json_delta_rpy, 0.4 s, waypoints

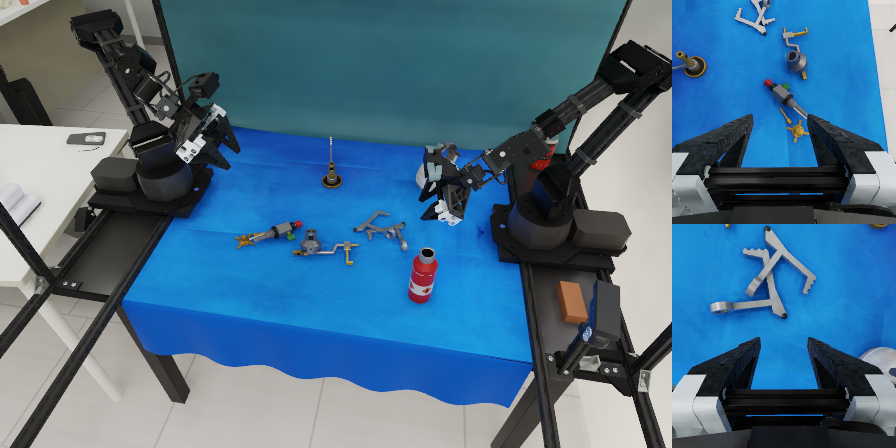R -16 -198 80, 11 60 -79, 96 14 24, 49. L -87 232 232, -1 -72 -70, -100 2 -1, 55. Camera -819 -128 792, 70 13 -70, 17 -99 -1

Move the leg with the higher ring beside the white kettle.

{"right": {"position": {"x": 3.4, "y": 41.5, "z": -2.1}, "rotation": {"roll": -16.7, "pitch": -9.2, "yaw": 12.0}, "grip": 0.70}, "left": {"position": {"x": 0.0, "y": 0.2, "z": -0.1}}}
